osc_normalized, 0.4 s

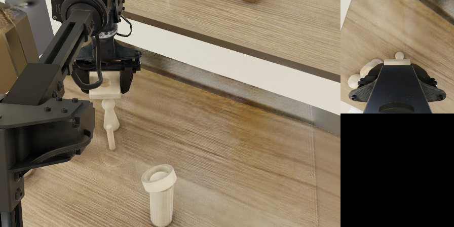R 384 150 97, -3 6 -100, 51 -86 -7, 43. Camera 2 -140 574, 59 28 -76, 44 -90 0

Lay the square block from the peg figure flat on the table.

[0.002, 0.002, 0.025, -0.006, 0.013, 0.002, -0.41]
